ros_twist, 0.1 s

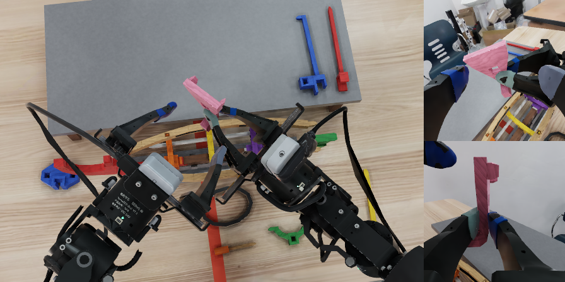R 333 -13 214, 71 67 23, 67 -74 10, 9. L 300 12 256, 70 -71 -9, -71 -66 -24, 72. Camera 130 14 824, 26 -3 -97, -12 -99 0

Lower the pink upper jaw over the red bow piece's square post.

right_twist: {linear: {x: -0.014, y: -0.018, z: 0.001}, angular: {x: 0.04, y: 0.02, z: -0.01}}
right_gripper: {position: 0.000}
left_twist: {linear: {x: -0.010, y: -0.023, z: 0.011}, angular: {x: -0.02, y: 0.04, z: -0.04}}
left_gripper: {position: 0.071}
